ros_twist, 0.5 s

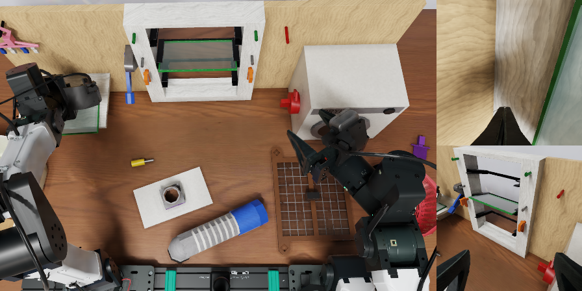R 265 -155 302, 82 54 -20, 55 -84 1, 68. L 437 375 129, 73 14 -67, -66 -12 -74, 1. Camera 13 8 914, 33 0 -94, 0 -100 0

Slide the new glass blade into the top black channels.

right_twist: {linear: {x: 0.000, y: 0.000, z: 0.000}, angular: {x: 0.00, y: 0.00, z: 0.00}}
right_gripper: {position: 0.068}
left_twist: {linear: {x: -0.004, y: -0.002, z: -0.013}, angular: {x: -0.02, y: 0.11, z: 0.00}}
left_gripper: {position: 0.002}
